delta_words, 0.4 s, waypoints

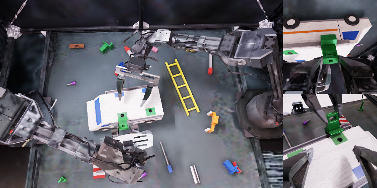R -28 680 217, -26 38 -89, -96 -2 28, 68. L -53 675 133, -20 76 62, -98 -10 -19, 28. Camera 822, 1 94 34, 100 -1 0

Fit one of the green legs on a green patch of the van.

R up 1 near 1 cw 1 tipright 1 L down 2 away 8 tipaway 0 close 28
